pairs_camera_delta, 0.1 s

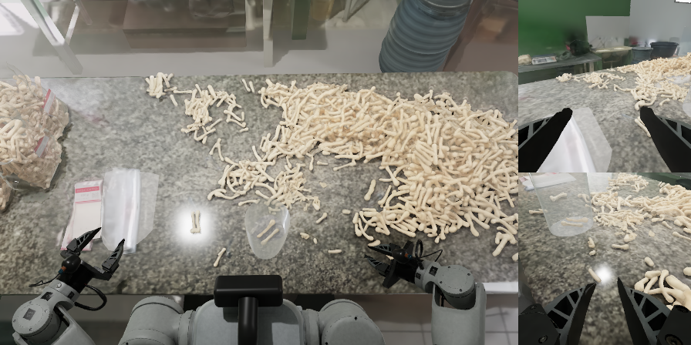R 327 237 1074, -61 -17 77, 61 -72 33, 32. L -415 176 1002, 39 -68 61, 91 37 -17, 82. Camera 1195, -2 -44 -90

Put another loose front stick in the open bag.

R: position x=+12 y=+7 z=+4 rotation rx=+0.1 ry=+0.1 rz=+1.6 grip=+1
